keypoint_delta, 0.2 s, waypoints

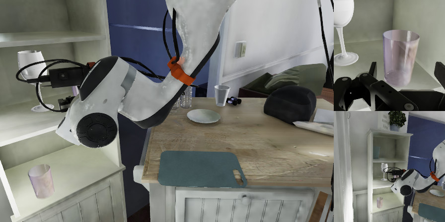R -254 239 655, -39 15 91, 92 -1 40, 85. Camera 496, 0 40 92, 100 0 0

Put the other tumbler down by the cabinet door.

R484506531501499500492499499
